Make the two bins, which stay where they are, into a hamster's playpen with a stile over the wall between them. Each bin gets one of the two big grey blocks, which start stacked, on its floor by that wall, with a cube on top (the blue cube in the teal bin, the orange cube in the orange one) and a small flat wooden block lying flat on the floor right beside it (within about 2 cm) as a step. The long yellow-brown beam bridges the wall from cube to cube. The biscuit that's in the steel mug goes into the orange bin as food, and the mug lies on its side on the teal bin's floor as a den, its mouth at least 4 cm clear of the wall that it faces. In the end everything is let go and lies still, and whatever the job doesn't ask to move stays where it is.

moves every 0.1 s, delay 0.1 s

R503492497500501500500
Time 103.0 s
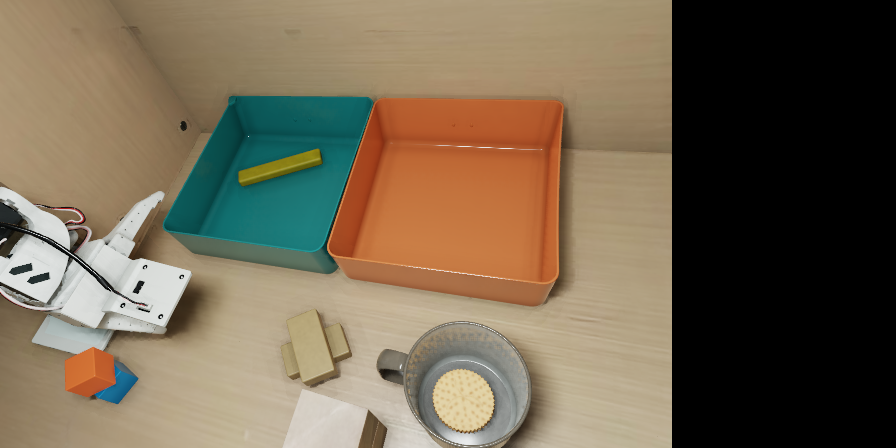C555 R437591291542589483466498406115

R507483493499503500500
R520480481498505500489
R531482470497507501489
R534482465498505503461
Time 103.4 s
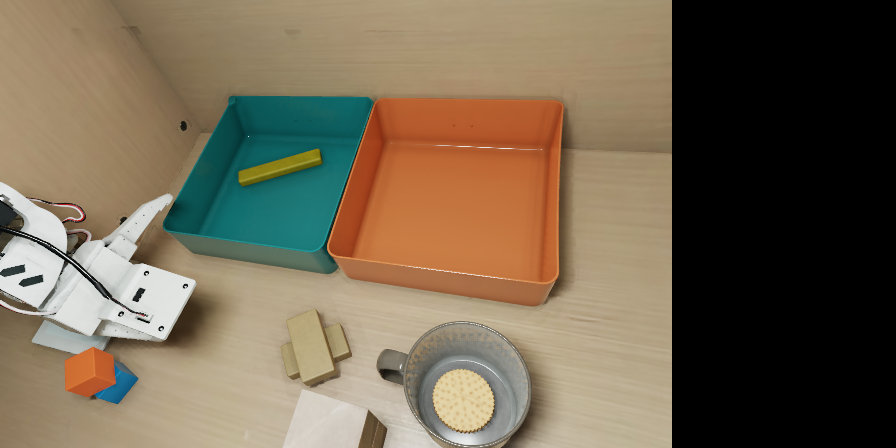C555 R442587285538590480461496408109

R536480464498502503467
R538481463497500502469
R538482462497499501486
R534484466498499502493
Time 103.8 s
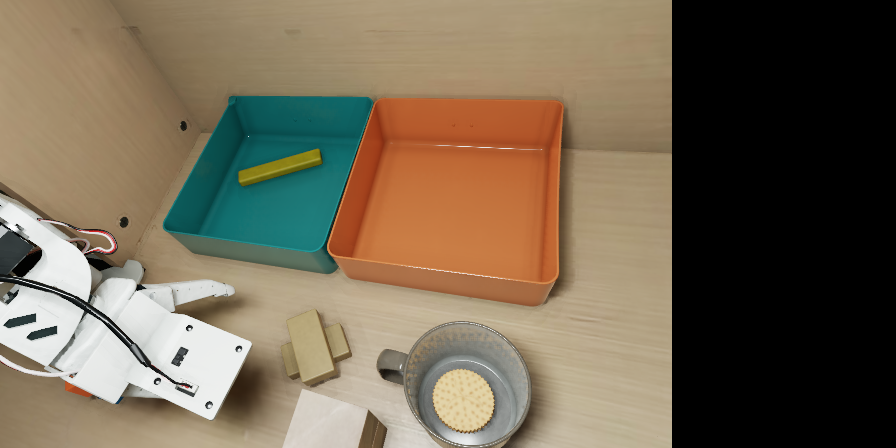C555 R456579271533591476460491409069

R531485469498498502500
R524495478498498501500
R518504485499498501500
R508504494
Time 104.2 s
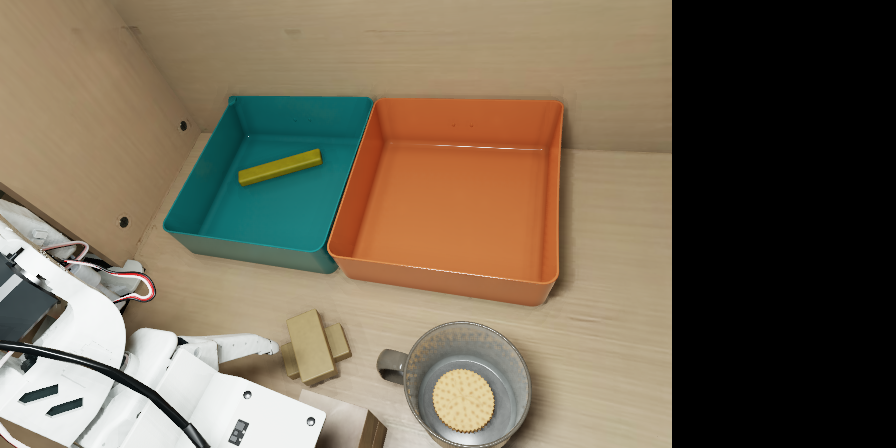C555 R467576260532592475463488408065

R502500498
R501498499
R501498499
hold
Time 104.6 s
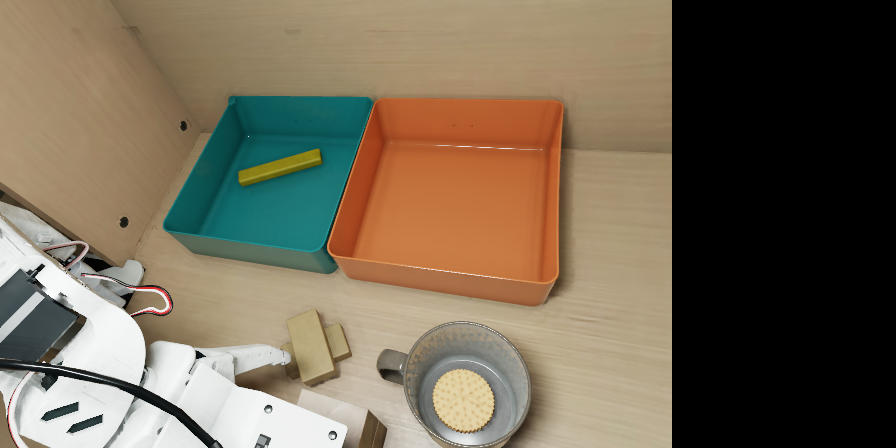C555 R469577259531592476463488408065

hold
hold
hold
hold
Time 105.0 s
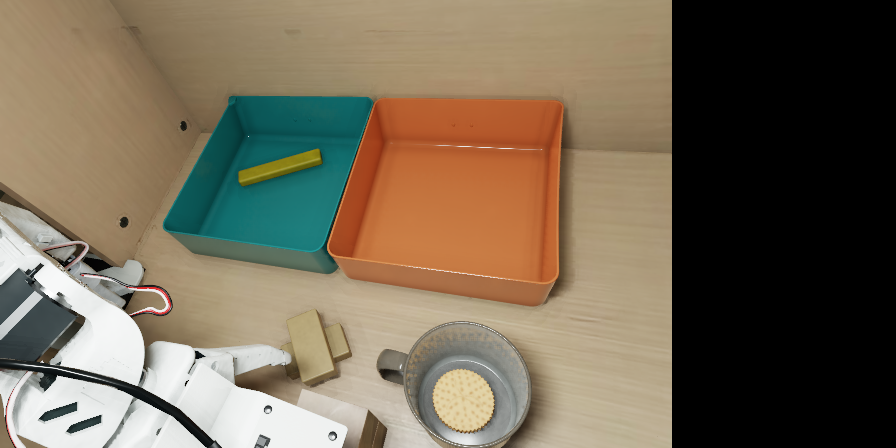C555 R469577259531592475463488408065

hold
R507503499
R515506497500499500500
R519509497500498500500
R519512498
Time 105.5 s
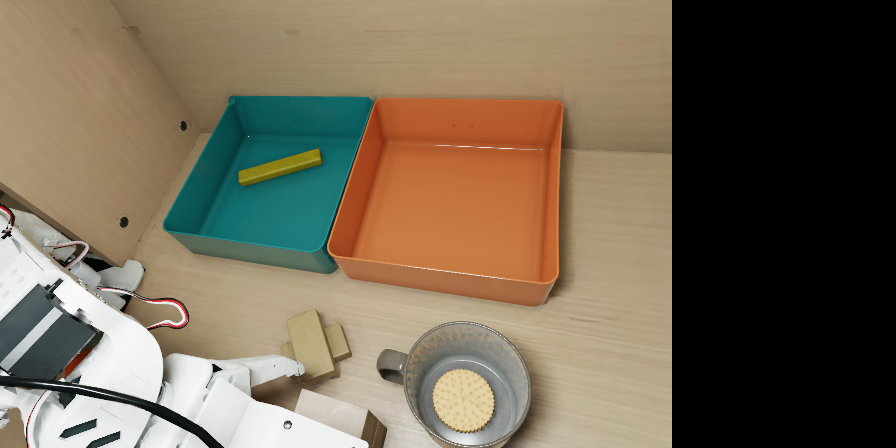C555 R473579257532592476464488408065

R514511500
R509509500500499500500
R505505501500499500460
R503501502500500500460
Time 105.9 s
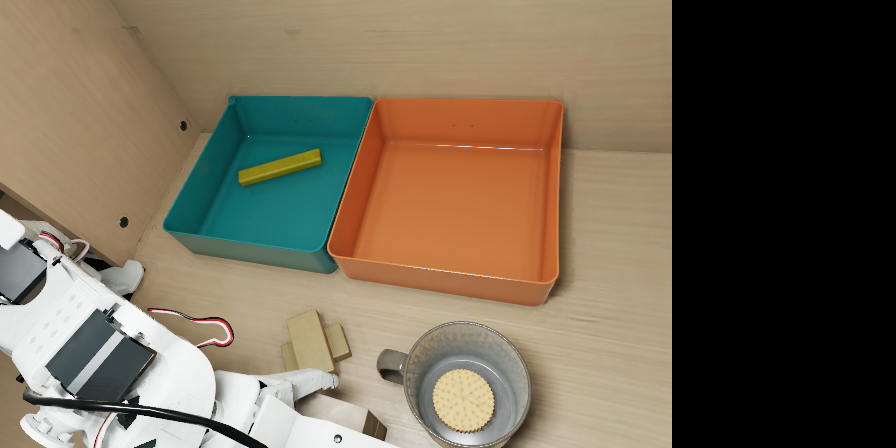C555 R477582256532592476466488407054

R501500502501501500460
R501500501500501500460
R501500501500500500460
R500500501500500500460
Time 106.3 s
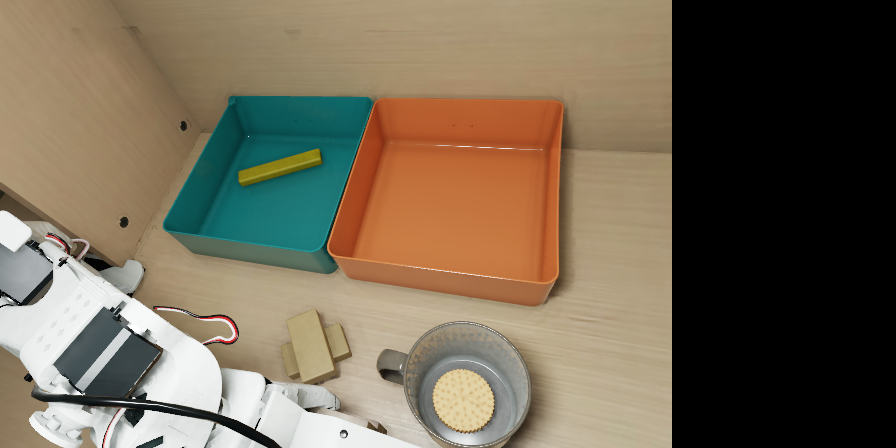C555 R477582256532592476467488407050

R499491505499498499490
R497483509498496499490
R495474524497487500490
R494469536495480501490
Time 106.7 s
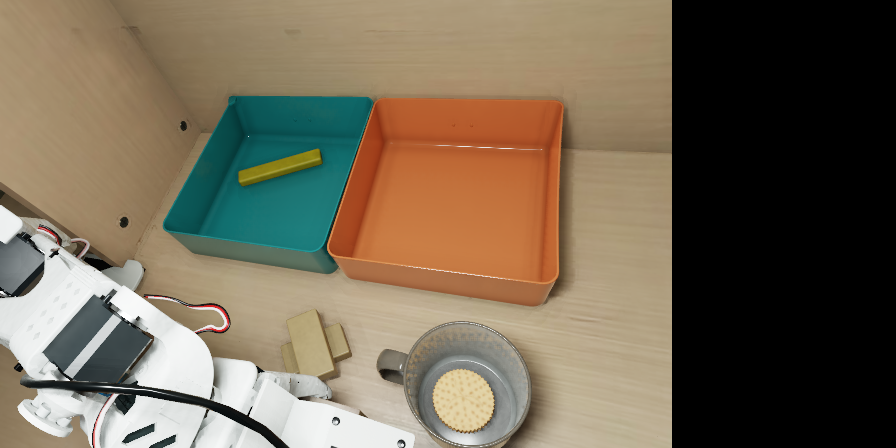C555 R475578261532592478472487405050

R494474546494474501490
R493483549494471501490
R493493552495469502490
R495497552495469500490
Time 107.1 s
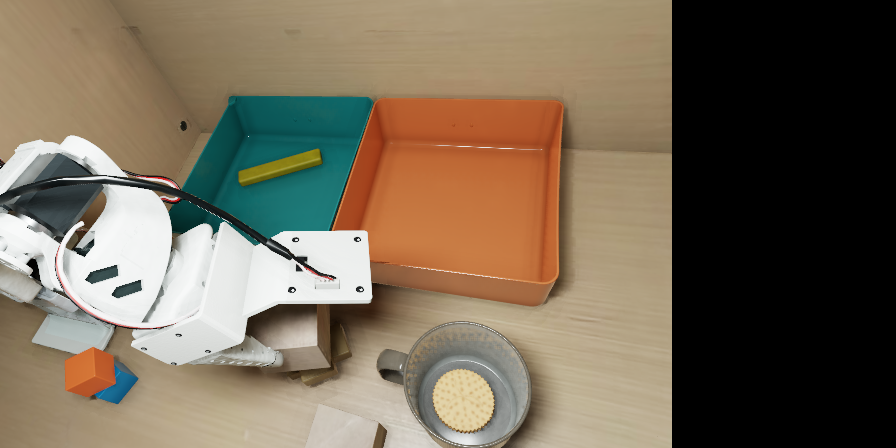C555 R473571281536592486512480403050

R494499552496469500490
R493499552496468500490
R494501551496467500490
R494502551496467499490
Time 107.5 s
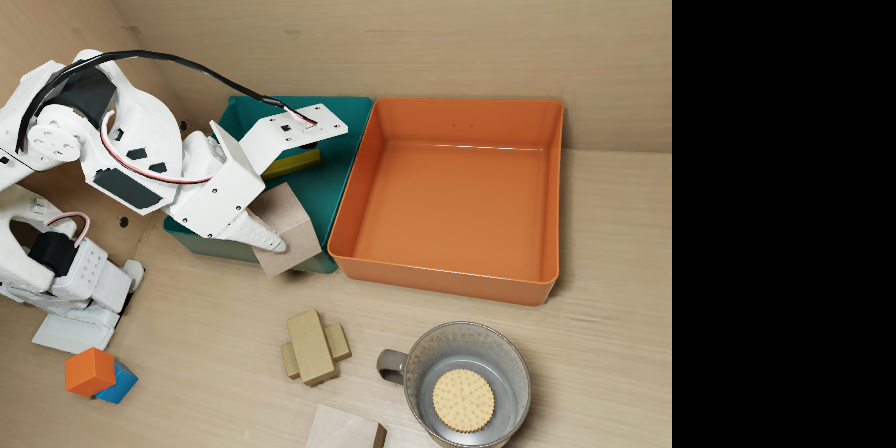C555 R470572302536593498555477419050

R496508540496472499490
R499513529496477499490
R503524512496485500490
R506533500496490500490
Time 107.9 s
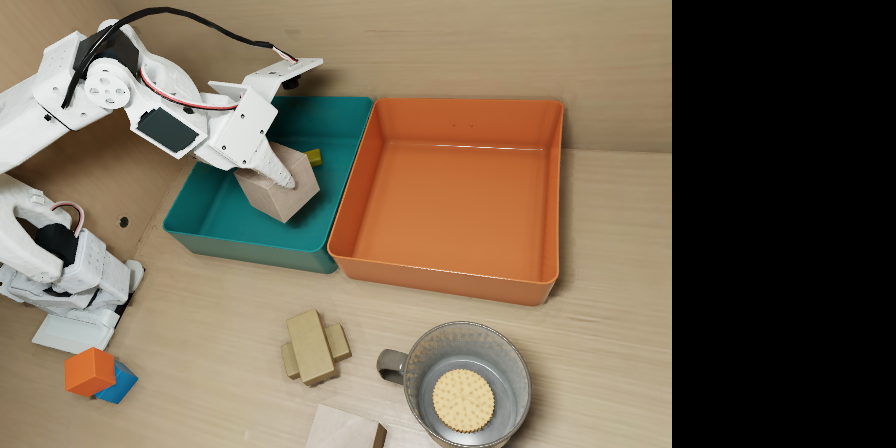C555 R470577315538592506577472443050

R504532495497496501490
R504525494
R503517496
R501511498
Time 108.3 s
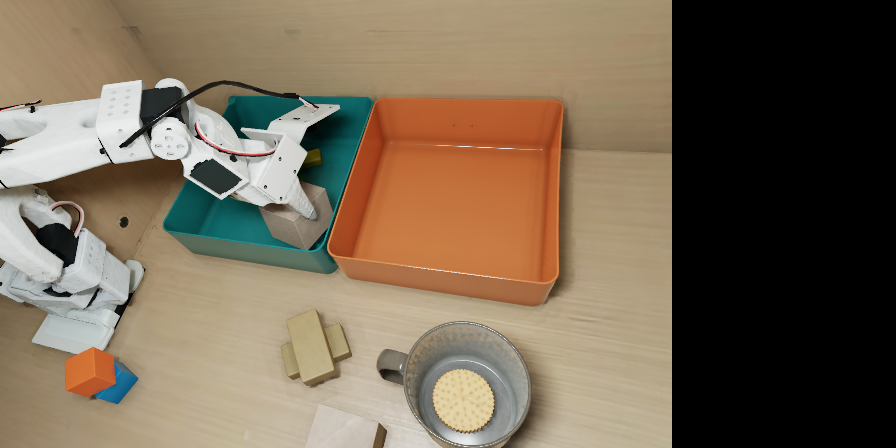C555 R470590313533594504580474446050

R501505499
hold
hold
hold
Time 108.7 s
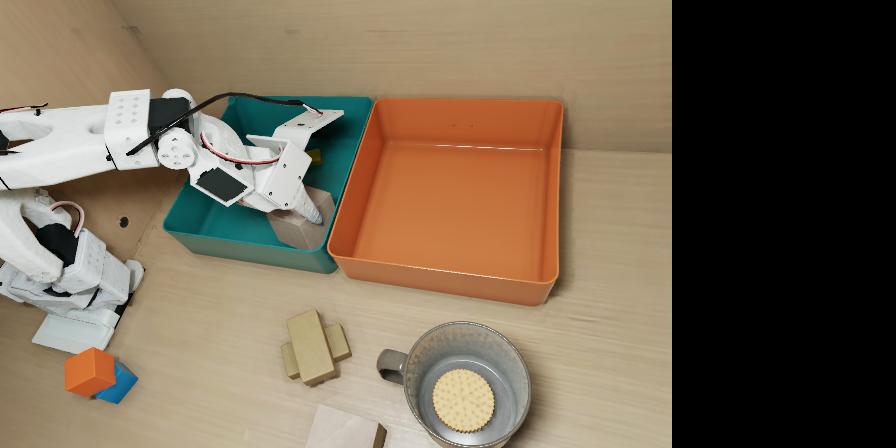C555 R471590313535594504580473446050

R501500499500499499514
R501500499500499499510
R500500500500500500508
hold
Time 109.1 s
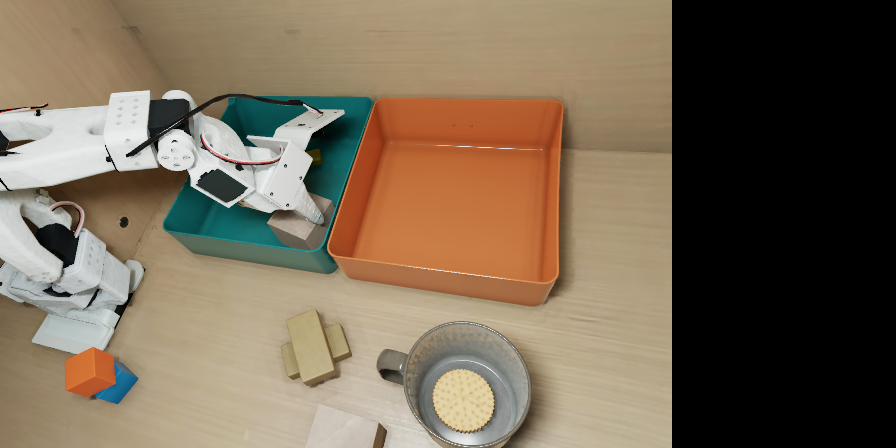C555 R471590313536593504580472446058

hold
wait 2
R502493499
R503485498500501500500
R503478495502508501500
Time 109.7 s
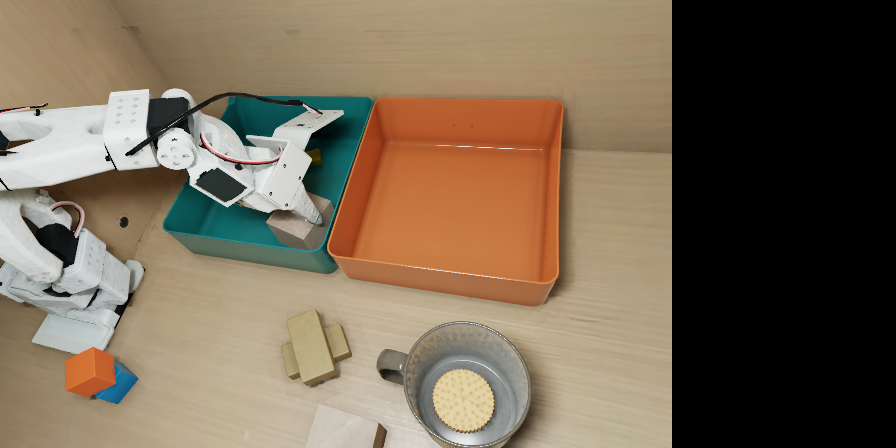C555 R471588313534594504580473446058

R503474493504515502500
R503480489507526503500
R504489485509533503500
R503496482508534505500
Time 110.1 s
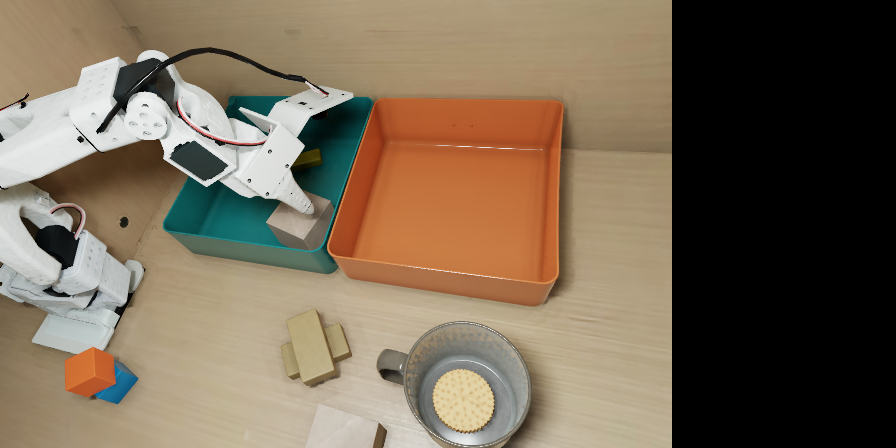C555 R472580309532595501559481422058

R502498482508534505500
R501498482508535504494
R500498482507535505494
R501498482507535504493
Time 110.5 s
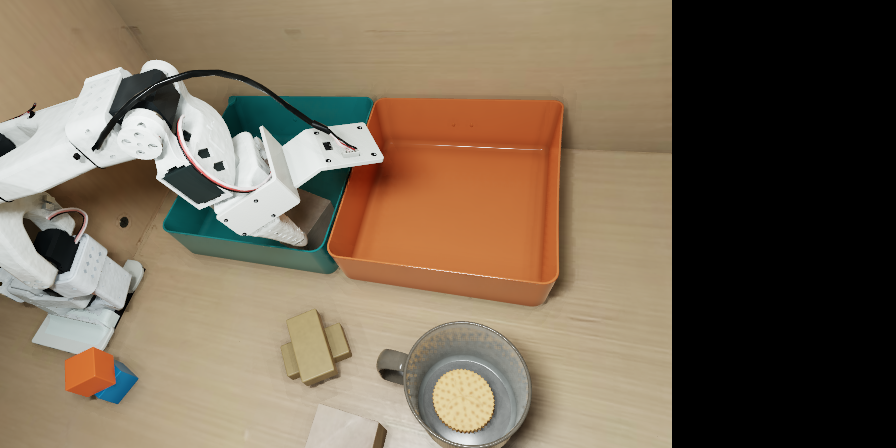C555 R473579301525597497515493401054

R501498482507535503500
R500499481506535502495
R501500481506535501500
R500502481506535501500
